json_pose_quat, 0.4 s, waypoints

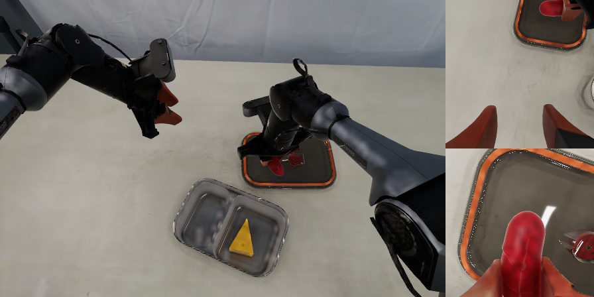R 389 -90 58, 4 2 -100, 37 -93 -1, 28. L 415 117 186, 20 -53 -83, -96 -27 -6, 37. Camera 64 2 648, 50 2 -86, 5 -100 0
{"right": {"position": [0.389, -0.090, 0.058], "rotation": [0.008, -0.982, -0.187, -0.022], "gripper": 0.028}, "left": {"position": [0.415, 0.117, 0.186], "rotation": [0.154, 0.754, -0.586, 0.252], "gripper": 0.037}}

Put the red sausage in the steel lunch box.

{"right": {"position": [0.389, -0.091, 0.066], "rotation": [0.006, -0.982, -0.186, -0.025], "gripper": 0.022}, "left": {"gripper": 0.038}}
